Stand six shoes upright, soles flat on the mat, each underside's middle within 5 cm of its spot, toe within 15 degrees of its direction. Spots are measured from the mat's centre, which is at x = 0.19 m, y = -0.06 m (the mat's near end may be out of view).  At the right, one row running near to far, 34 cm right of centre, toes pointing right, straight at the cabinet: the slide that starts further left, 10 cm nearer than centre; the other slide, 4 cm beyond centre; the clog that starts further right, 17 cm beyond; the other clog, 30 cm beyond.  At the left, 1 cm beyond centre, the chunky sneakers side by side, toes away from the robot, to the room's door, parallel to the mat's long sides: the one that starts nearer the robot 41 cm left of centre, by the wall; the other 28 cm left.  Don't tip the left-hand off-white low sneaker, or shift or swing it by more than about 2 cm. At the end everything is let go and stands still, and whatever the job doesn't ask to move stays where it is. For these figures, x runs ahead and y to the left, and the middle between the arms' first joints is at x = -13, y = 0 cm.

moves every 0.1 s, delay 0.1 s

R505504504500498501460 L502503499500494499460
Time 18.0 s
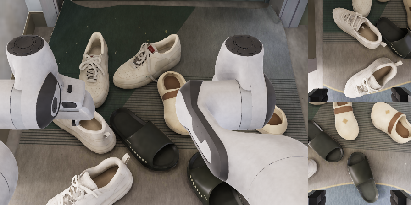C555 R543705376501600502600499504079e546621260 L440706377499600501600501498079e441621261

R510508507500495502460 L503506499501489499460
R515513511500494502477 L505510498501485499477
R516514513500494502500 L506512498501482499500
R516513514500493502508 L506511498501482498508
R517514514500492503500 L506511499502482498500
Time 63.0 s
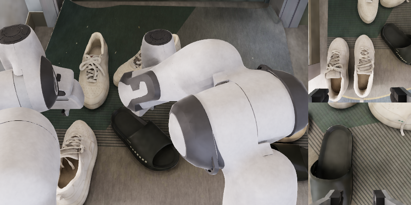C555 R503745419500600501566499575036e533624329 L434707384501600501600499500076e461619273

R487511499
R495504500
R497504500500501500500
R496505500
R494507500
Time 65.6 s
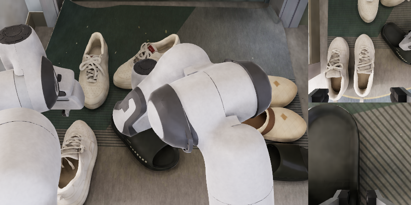C555 R497772418501600502569498572004e525636345 L434707384500600500600500500076e461619272

hold
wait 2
R500493500
R500486500
R500474499
R501468498
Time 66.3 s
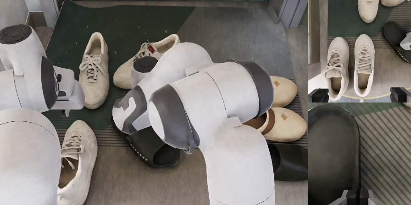C555 R497767419501600502569498573004e526634343 L434707384500600500600500500076e461619272

R501480498
R500495498
R500504499
hold
R500498500
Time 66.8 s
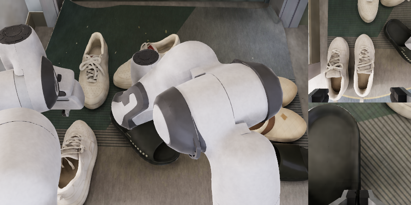C555 R497762418501600501569498573004e527631339 L434707384500600500600500500076e461619272

hold
hold
hold
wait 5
R508495496
R516491491
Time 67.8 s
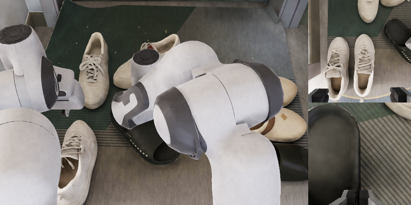C555 R497762418501600501569498573004e528630338 L434707384500600500600500500076e461619272

R526491484
R528495481
R529499481500498500496
R529498482
R530498482500498500496
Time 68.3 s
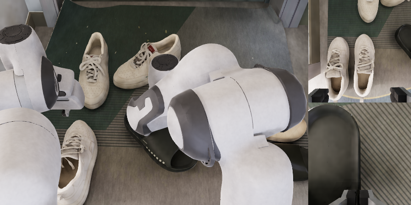C555 R511759410501600501568498574004e533625332 L434707384500600500600500500076e461619272

R529498481
R529500481501498501496
R529499482501497501496
R530499482500497500496
R529499482500497500496
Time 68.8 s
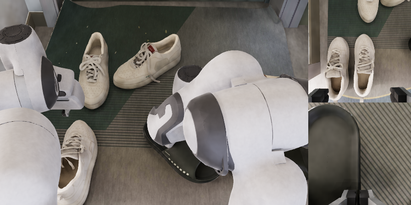C555 R527758400501600501564498577004e539621325 L434707384500600500600500500076e461619272

R528499482501496500496
R529500481501496500496
R529500481500496500496
R529500482500495500496
R530500482500494500496
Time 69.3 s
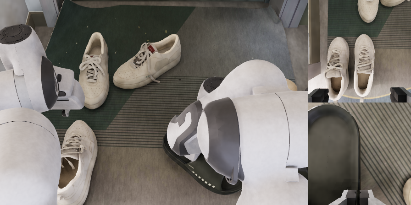C555 R542758390501600501558498581004e544618319 L434707384500600500600500500076e461619272

R530500481500494500496
R529499481500493500496
R528499481501493500496
R529500480501492500496
R529501480500491500496
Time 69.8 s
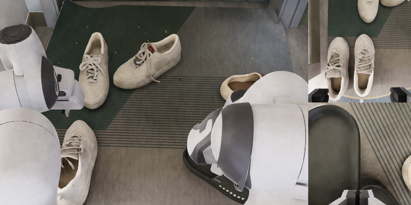C555 R557758380501600502547498588004e548616312 L434707384500600500600500500076e461619272

R529501480500491500496
R528501481500491500496
R528502480501490500496
R528503480501489500496
R528505479500489500496
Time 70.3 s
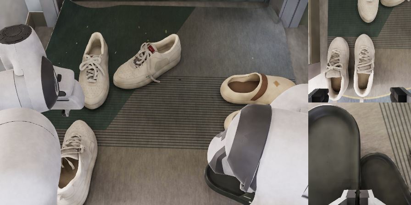C555 R572759369501600502530498595004e552616308 L434707384500600500600500500076e461619272

R528507479500489500496
R525510482500490500496
R520512485500492500496
R514511489500493500496
R509511494501496500496
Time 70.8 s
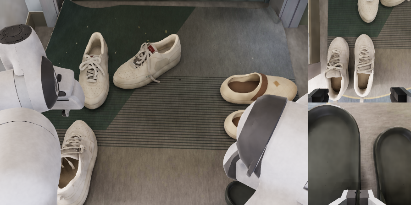C555 R585764359500600501510499599004e556617312 L434707384500600500600500500076e461619272

R505512497
R503513500500499500496
R504510500
R505507499500499500496
R502507500
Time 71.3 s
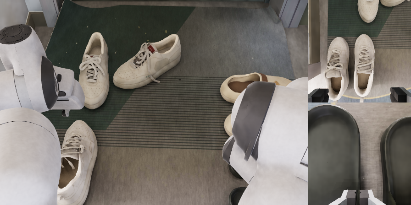C555 R587769358499600502508498600004e556619320 L434707384500600500600500500076e461619272

R500508501
R501508501
R502506500
R502503501500500500526
R501501501500500500526
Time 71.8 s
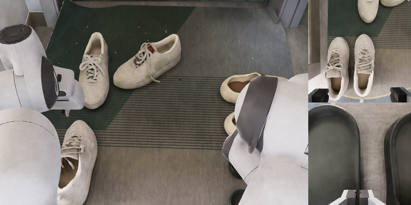C555 R587772358499600502507498600009e558621324 L434707384500600500600500500076e461619272

R500501501500500500521
hold
hold
hold
hold
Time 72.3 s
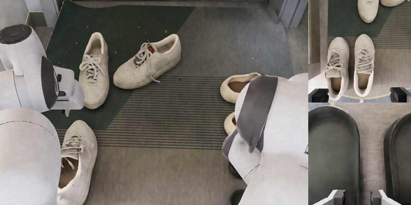C555 R587772358499600502507498600030e558621324 L434707384500600500600500500076e461619272

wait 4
R500495500499500501500
R500491499497500501500
R498485500496500503500
R497483498495500503500
R500478499496500503500
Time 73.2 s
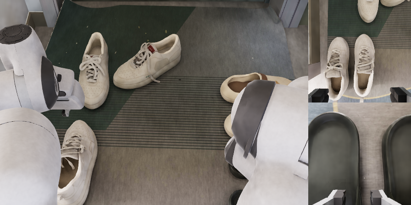C555 R587767358496600497507504600030e556619316 L434707384500600500600500500076e461619272

R500474501497500502500
R498469505
R498467508
R499464513500500499540
R498462518502500498540
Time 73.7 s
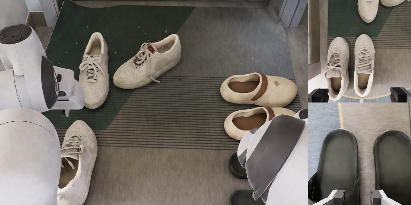C555 R587751362495600495507505600044e556615295 L434707384500600500600500500076e461619272

R498462520502501497534
R498464519501501498512
R499464519500500498500
R499463520501500499500
R497463520
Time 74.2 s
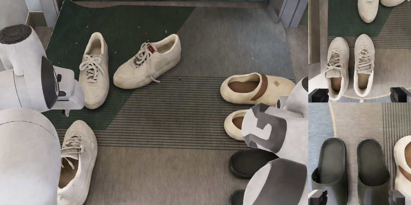C555 R587734372499600499507501600076e554615283 L434707384500600500600500500076e461619272

R498464520
R498465520500500499500
R498465520
R497470516
R498474514
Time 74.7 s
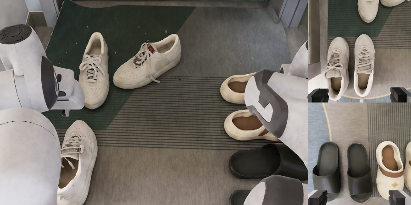C555 R586713384500600500507500600076e553615279 L434707384500600500600500500076e461619272

R499487507
R499497501
R499503498
hold
hold
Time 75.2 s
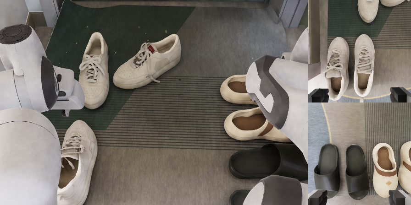C555 R586710386500600500507500600076e553615280 L434707384500600500600500500076e461619272

hold
hold
hold
hold
hold
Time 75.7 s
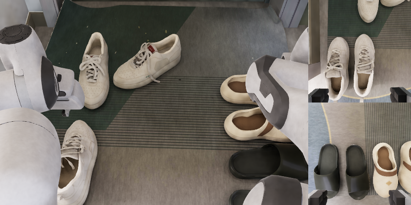C555 R586710386499600500508500600076e553615280 L434707384500600500600500500076e461619272

hold
hold
hold
hold
hold
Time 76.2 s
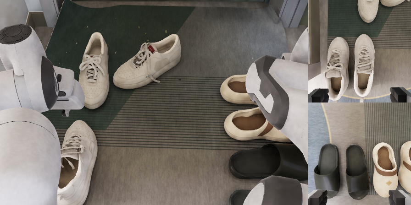C555 R586710386500600500508500600076e553615279 L434707384500600500600500500076e461619272

hold
hold
hold
hold
hold
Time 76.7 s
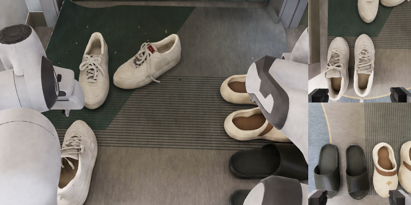C555 R586710386500600500508500600076e553615279 L434707384500600500600500500076e461619272

done
